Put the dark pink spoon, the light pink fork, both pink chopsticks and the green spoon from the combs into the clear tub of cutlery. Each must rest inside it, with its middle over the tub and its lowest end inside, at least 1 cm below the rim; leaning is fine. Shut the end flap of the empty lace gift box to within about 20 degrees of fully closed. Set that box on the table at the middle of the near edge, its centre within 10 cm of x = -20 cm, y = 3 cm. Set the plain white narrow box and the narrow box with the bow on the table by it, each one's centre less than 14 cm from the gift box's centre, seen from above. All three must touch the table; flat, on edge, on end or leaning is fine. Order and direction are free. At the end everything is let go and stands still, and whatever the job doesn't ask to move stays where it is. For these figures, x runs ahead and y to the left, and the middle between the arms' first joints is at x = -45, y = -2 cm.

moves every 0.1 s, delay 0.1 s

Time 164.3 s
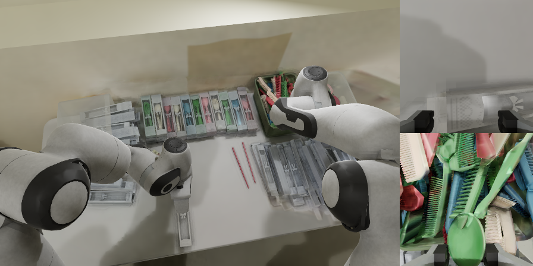C562 R594731386511599502599489510032e583619284 L487756320504597476509476403061e428616285

R500502497 L498496500
R500504496 L498496499
R499504496 L499496499
R499504496 L499496499
R499504497 L499497499
R500502498 L498497499
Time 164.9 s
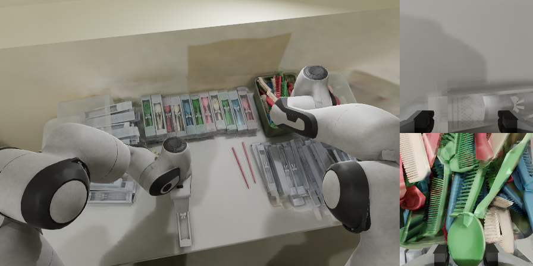C562 R594731385511599502599489510032e583619284 L487756320504597477510476403061e428616285

L498497499
L498498499
L498498498
L498499497
L498500497
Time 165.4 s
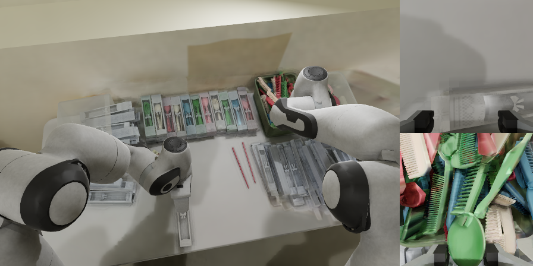C562 R594731385511599501599489510032e583619284 L487755320503597478510477403061e428616285

L499500498
hold
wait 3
R499489501
R500477501
R503467501
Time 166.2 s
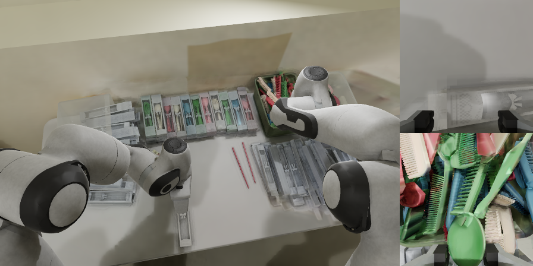C562 R594731385511599502599489510032e584618283 L486755320503597477510477403061e428615284

R507460500
R521462501499496502500
R532467501498492503500
R554480503498487505500
R569490505497485506500
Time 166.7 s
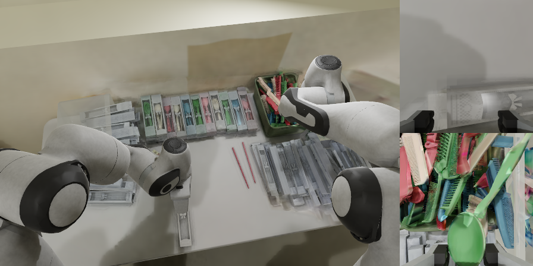C562 R603718385511599502598489518032e587615279 L486755320503597477510477403061e428615284

R580498507497483508500
R584502510497481508500
R575514513498482509500
R565526516498483508500
R540542516498489507500
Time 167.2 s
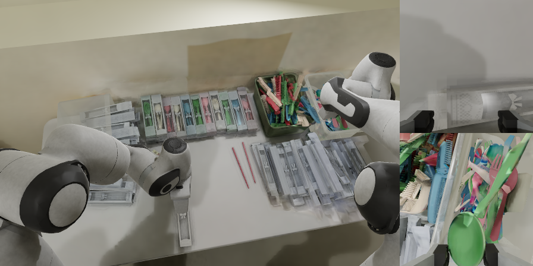C562 R635717384504600501591495542032e597618280 L486755320503597477510477403061e428615284

R519554516499494505500
R502548515500498504500
R494538514501500503500
R494522513502501503500
R496510511502501502500
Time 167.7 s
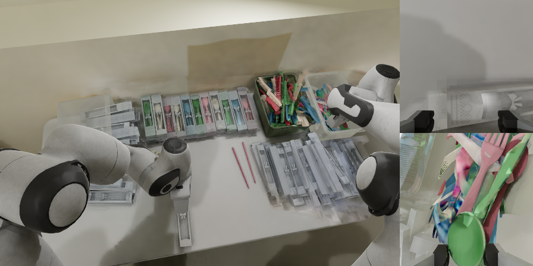C562 R640732385501600499588499547032e603625286 L486755320503597478510477403061e428615284

R498503510502501502514
R498502509502501502513
R498502508502501502509
R498503508
R498503507
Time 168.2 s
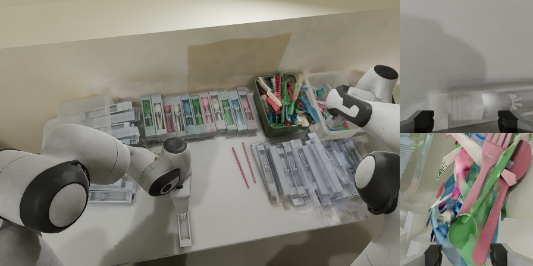C562 R641732386502600499588499547046e604626287 L486755320503597478510477403061e428615284

R498503507
R498503507
R499504506
R499504504
R500503502
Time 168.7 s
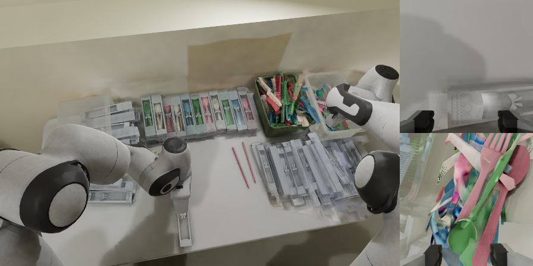C562 R640733387499600501589500547046e604627288 L486755320503597477510477403061e428615284

R500501501
hold
R501498499
R501498499
R500498498
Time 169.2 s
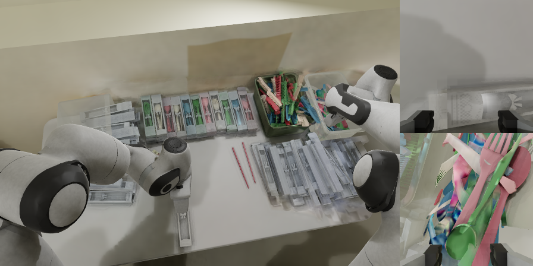C562 R640734388500600501589500547046e604628288 L486755320503597477510477403061e428615284

R500499498
R500499498
R499499498
R499499498
R499499498
R499499498
R499499498
R499499498
R499499498
R499499498
R499499498
R499499498
R499499498
R500499498
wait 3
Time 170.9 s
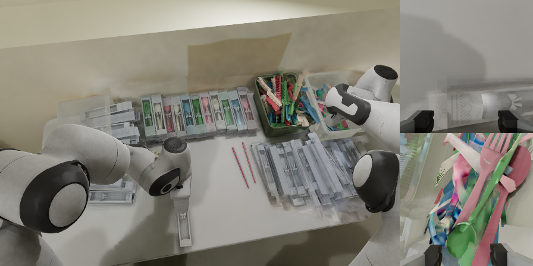C562 R640733388500600501589500547046e603627288 L486755320503597477510477403061e428615284

hold
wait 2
R500483500 L500500500
R499466500 L499500499
R484452488500502500500 L499505500
R470444477500504500500 L499510500
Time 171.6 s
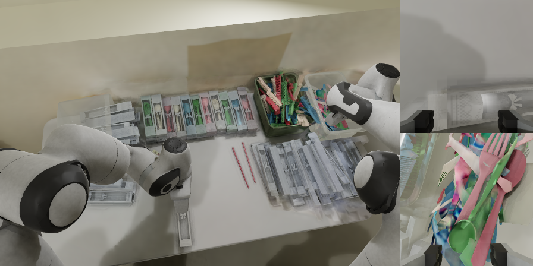C562 R640728387500600501589500546046e601624285 L486755320503597477510477403061e428616285

R450459462499507500500 L499514500
R435476449499510500500 L498517501
R427492441499511500500 L499518502
R425500439500511499500 L500517503
R427506439501511499500 L501514503503501500500
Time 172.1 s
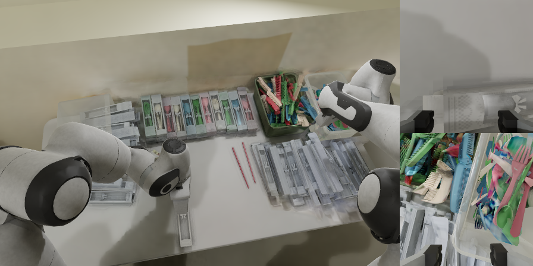C562 R618717373499600499592501539046e593611272 L486759319504597474512474404061e428618287

R429509441502511499500 L500512504504501501500
R432515443502511499500 L500508504504501501500
R434520445502511499500 L500506504504501501500
R437529449502512499500 L500505504505501501500
R440536452502512499500 L499505504505501501500
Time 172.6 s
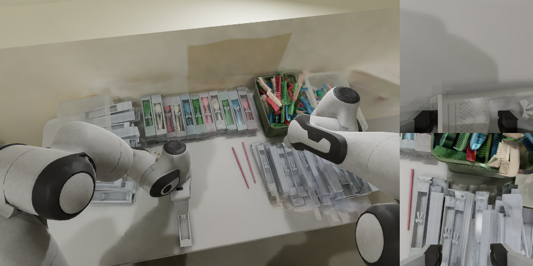C562 R592724352499600499596501527046e585604260 L486761319504596474511473404061e429620289

R456543465502510499500 L499505504505501501500
R470547478502509499500 L499505503504500501500
R486534492502506499500 L499504503504500501495
R494523502501504499500 L499504503504500501495
R497513508 L500504504504500501495
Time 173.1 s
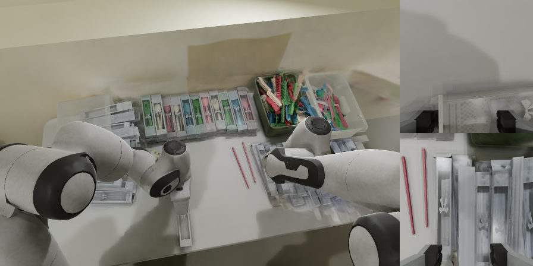C562 R580737341499600499598501517046e582603259 L486762319503597475511474404051e429620289

R498507511 L500503502503500501495
R498504511 L500503501502500500495
R498504512 L499502501502500500495
R498505510 L498501499501500500495e500502502
R498505508 L498501499501500500495
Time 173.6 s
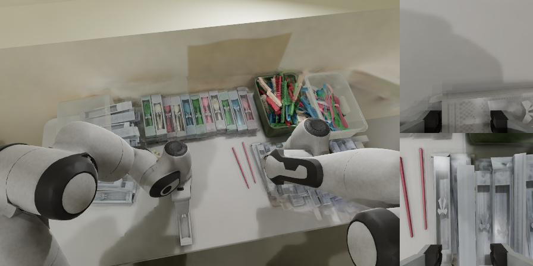C562 R580737342499600500599501516046e582604261 L486762320503597477511477403045e430620289

R498505505 L497501498501501500495
R499503503 L497501498501501500509
L497501498
R501498499 L497501498
R501497499 L497501498
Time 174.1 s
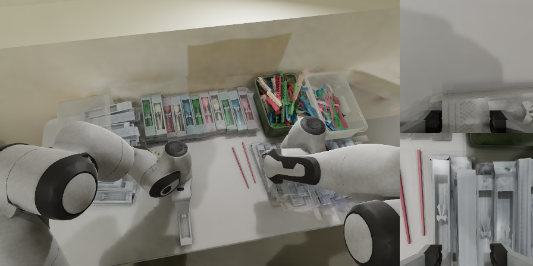C562 R579739344500600500599500516046e582605263 L486762320503597477511477403044e430620289

R501497498 L497501498
R501497498 L497501498
R501497498 L497501498
R501497498 L497501498
R501497498 L497501498
R501497498 L497501498
R500497498 L497501498
R500498498 L497501498
R500498497 L497501498
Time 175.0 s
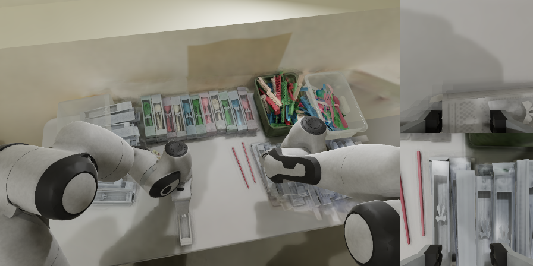C562 R579739344500600500599500516046e582605263 L486762320503597477511477403044e430620289

R500499497 L497501498
R500500497 L497501498
R500500497 L497501498
R500500498 L497501498
L497501498
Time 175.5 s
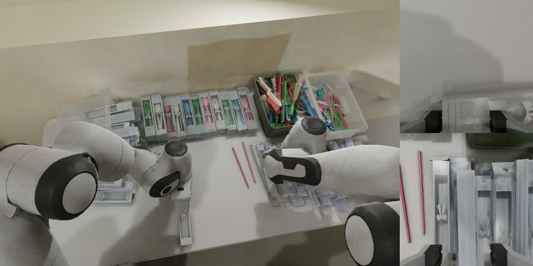C562 R579738343500600500599500516046e582605263 L486762320503597477511477403044e430620289

L497501498
L497501498
L497501498
R500509500 L497499498500501500514
R500517500 L497497498500501500513
R500525500 L497489497500501500509
R500532502 L497481497
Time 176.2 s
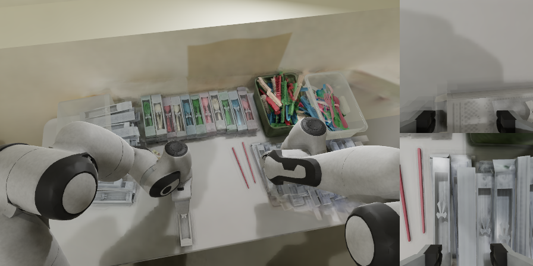C562 R579739342500600500599500517046e582605264 L487762320503597477511477403058e429619289

R500537504 L495465497
R500539505 L492451497
R501536506 L475437493502495502500
R502531507 L458429489504490504500
R502522509 L434432482507483508521
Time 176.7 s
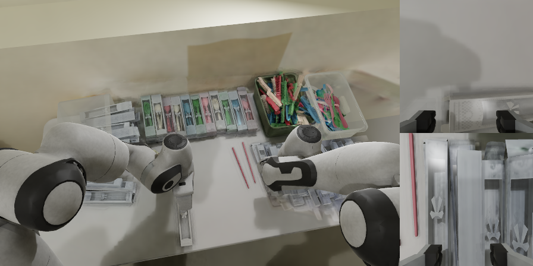C562 R579749341500600499599500517046e583608269 L489748322510597477516476404057e429613278

R501515510 L415439476509479511521
R501511511 L403448472510476515513e600469342
R501509511 L399451471511474517500e600490345
R501510510 L402447473513473516500
R501512509 L410444476514473514500
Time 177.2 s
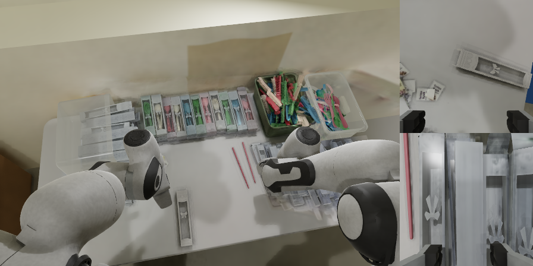C562 R579750341500600499599500517046e583610272 L462729318508599487547485413077e444601241

R500512508 L427449478512476510500
R499510506 L439458478510479506500
R499507505501500500495 L462474481507486503500
R499504504501500500495 L480487484504492501500
R499503503501500500495 L494496487502496500500
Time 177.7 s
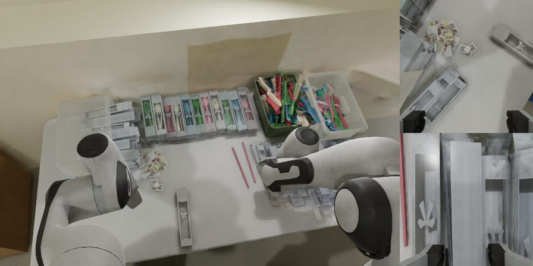C562 R580753343500600500599500516037e583611274 L440714315499600500567500426077e457606213

R499502502500500500495 L500500489
R499502502500500500495 L501501490
R500501501500501500495 L501501491
R500501500500501500495 L500500491
R500500500500500500495 L499499493
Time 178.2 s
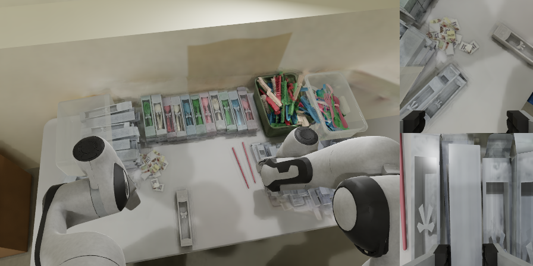C562 R579753343500600500599500516023e583612275 L440715313501600500569499427077e459607210

R500500500500500500495 L499498496
R500500500500500500495 L499498498
R500500499500500500495
R500500499500500500495
R500500499500500500495 L500502501
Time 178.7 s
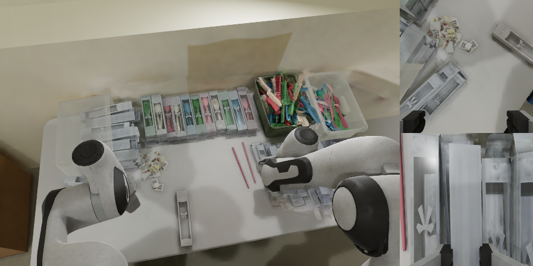C562 R579753343500600500599500516022e583612275 L440714312499600501569501427077e461609207

R500500499500500500495 L500502502
R500500499500500500509 L500502502
L500502502
L500502502
L500502502
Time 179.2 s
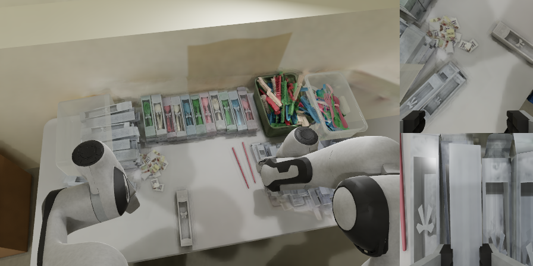C562 R579753343500600500599500516022e583612275 L440714312499600501568501427077e461609207

L500502502
L500502502
L500502502
L500501502
L500501502
L500500503
L500499503
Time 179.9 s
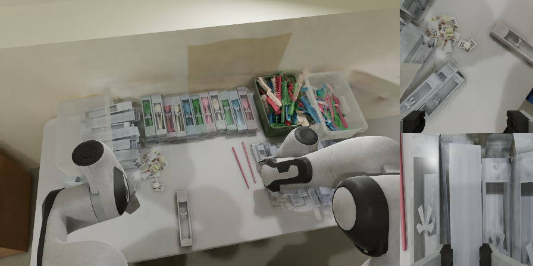C562 R579753343500600500599500516022e583612275 L440715311500600500568500427077e460609208

L500498503
L500498503
hold
hold
hold
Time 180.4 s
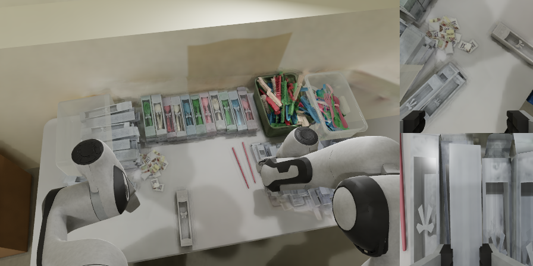C562 R579753343500600501599500516022e583611274 L440714312500600500568500427077e460608208

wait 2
R499487499
R498474498
R486468491
R474464484
R456471472
R443481463
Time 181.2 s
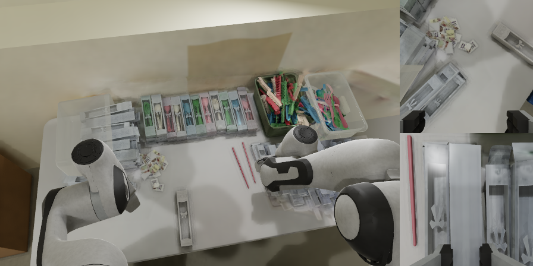C562 R574748342500600501599500516022e581609270 L440714312500600500568500427077e460608208

R436490458
R435495457
R436497459
R438498461
R439498462501501500500
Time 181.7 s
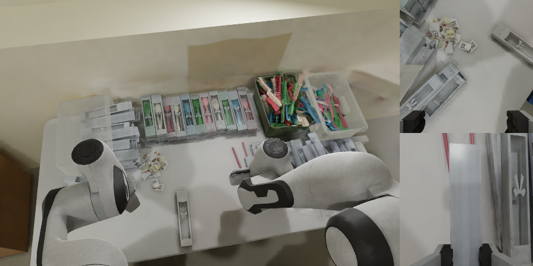C562 R549748327500600499599500516022e573606264 L440714312500600500568500427077e460608208

R439497463
R439497464
R439498464
R439499464
R438501465
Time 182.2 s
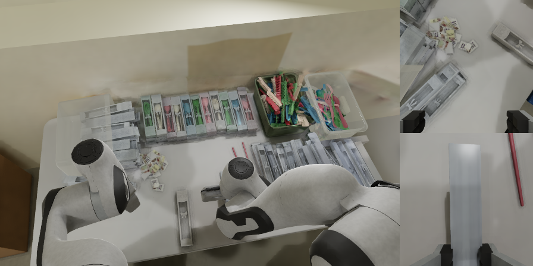C562 R524749313500600500599500515022e565606262 L440714312500600500568500427077e460608208

R442508469
R446514474
R460526485
R472536494
R485536503
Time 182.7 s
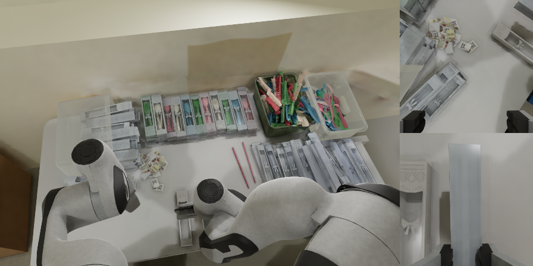C562 R507753300500600501599500515022e556609262 L440714312500600500568500427077e460608208

R492532508
R494524510
R494515510
R493509508
R493505507
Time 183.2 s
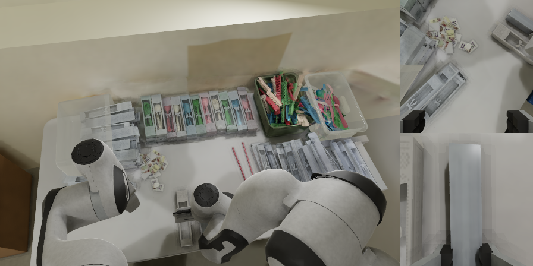C562 R506762301500600500599500515022e550614268 L440714312500600500568500427077e460608208

R493502506
R494502506
R494502506501501500518
R494502506501501500518
R494502506500500500511
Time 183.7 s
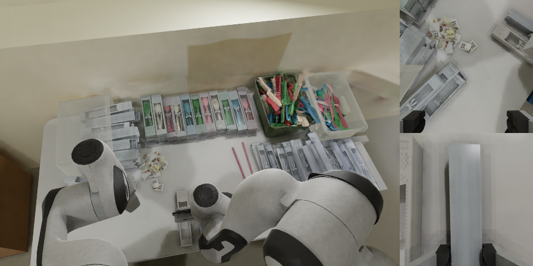C562 R506762301500600500599500514041e549615268 L440714312500600500568500427077e460608208

R495501505
R497501504
R499501502
hold
hold
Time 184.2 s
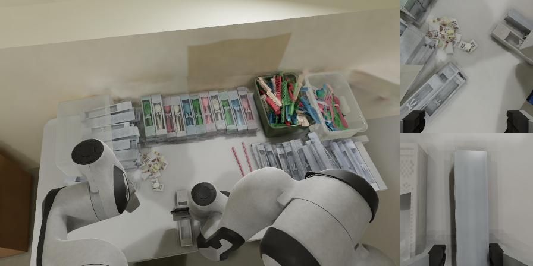C562 R504763302500600501599500514039e549616269 L440714312500600500568500427077e460608208

R501498500
R501498500
R501498500
R501498500
R501498500
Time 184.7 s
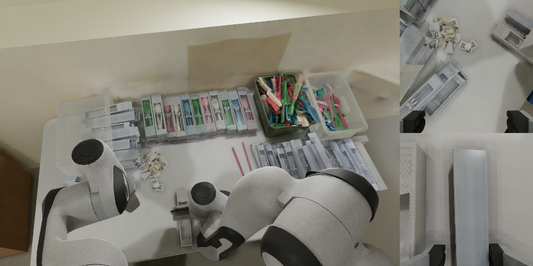C562 R505763302500600500599500514039e549616270 L440714312500600500568500427077e460608208

R501498499
hold
hold
hold
hold
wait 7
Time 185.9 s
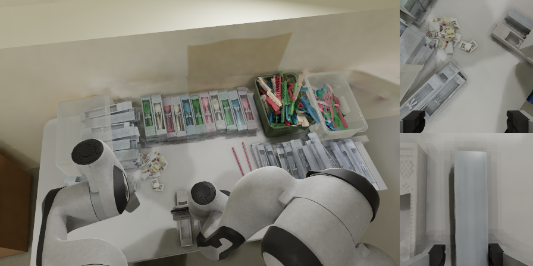C562 R505763303500600500599500515039e549616269 L440714312500600500568500427077e460608208

hold
hold
hold
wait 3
R499482501
R499465500
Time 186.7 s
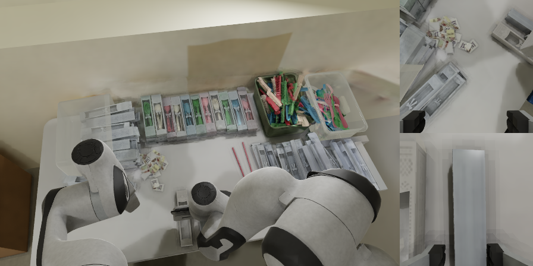C562 R505762302500600500599500515039e552614267 L440714312500600500568500427077e460608208

R511444503
R525430506
R554443511
R576462514
R591482515
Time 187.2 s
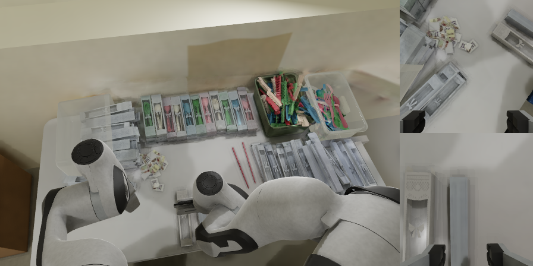C562 R514743306500600501599500516039e562605257 L440714312500600500568500427077e460608208

R594496514
R592500516
R588501519501501502500
R586500520
R585499520
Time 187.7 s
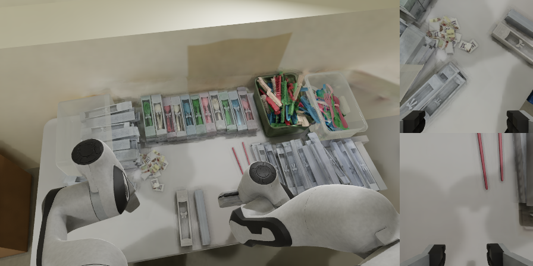C562 R550743311502600499599498517039e573600249 L440714312500600500568500427077e460608208

R576498518
R567498517
R541498512
R520499508
R505500505
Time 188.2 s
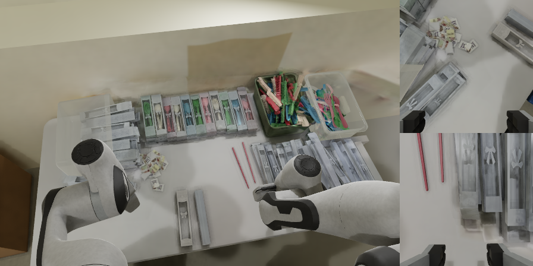C562 R573742315501600499599499517039e579600249 L440714312500600500568500427077e460608208

R499500504
R498500504
R498500504
R498500503
R498500502
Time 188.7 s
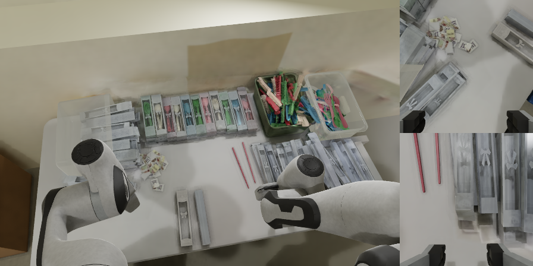C562 R574742316500600501599500516039e579600249 L440714312500600500568500427077e460608208

R498501501
hold
hold
hold
hold
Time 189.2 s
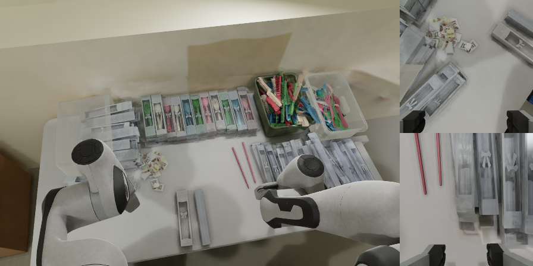C562 R573742316500600501599500516039e579600250 L440714312500600500568500427077e460608208

hold
R500510503
R500519506
R500527509
R499534510
R500538510
R500539510
R500534509
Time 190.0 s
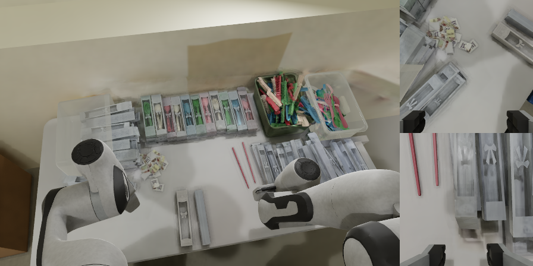C562 R573750317499600502599500516039e579603259 L440714312500600500568500427077e460608208

R501529508
R501521508
R501514507
R499509506499499499495
R497506505499499499495
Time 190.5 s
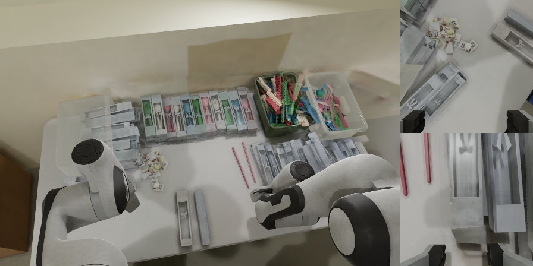C562 R573757317499600501599501516037e578608268 L440714312500600500568500427077e460608208

R495504505500500499495
R494504504
R496504505
R498504505
R501504505
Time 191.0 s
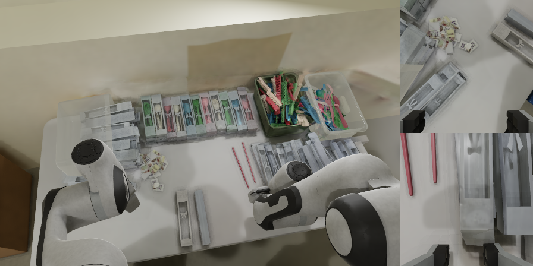C562 R570757317499600501599500517032e577608269 L440714312500600500568500427077e460608208

R502504505
R502504505
R501504504
R500504503
R499503502
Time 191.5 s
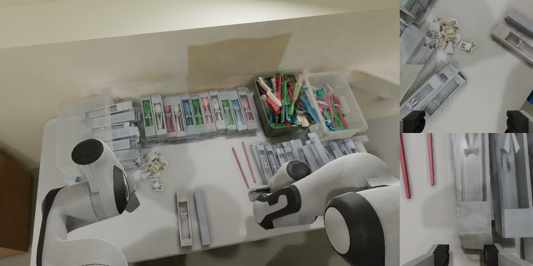C562 R571758318500600501599500515032e577608270 L440714312500600500568500427077e460608208

R500502501
hold
hold
hold
hold
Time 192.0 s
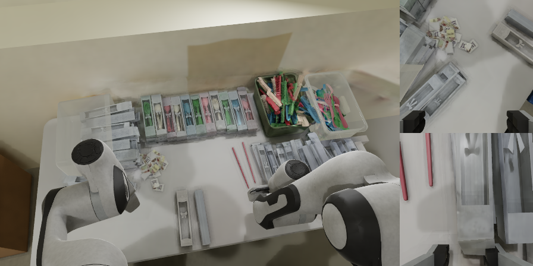C562 R571759319500600501599500515032e577609271 L440714312500600500568500427077e460608208

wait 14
R503498500
R506498501
R506498502
R504498503
R501498506
R499499508
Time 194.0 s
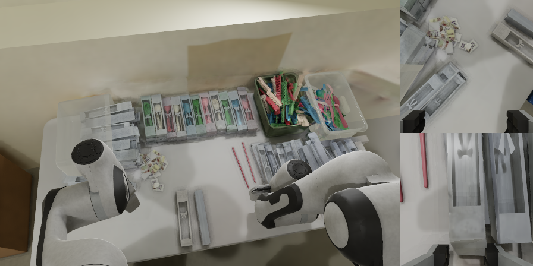C562 R572758319500600501599500514032e577609271 L440714312500600500568500427077e460608208

R498499512
R497500514
R497501511
R498502508
R498503504497498500500
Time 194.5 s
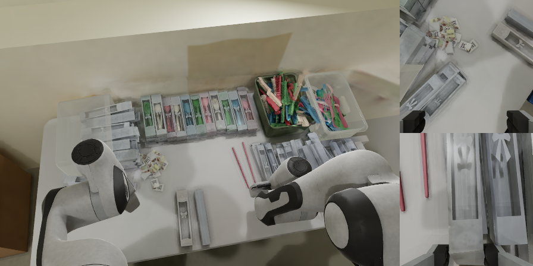C562 R572757323500600503599500514032e577609271 L440714312500600500568500427077e460608208

R498504503497498500500
R498504502497498500500
R498504502498498500500
R499503502
R500503502
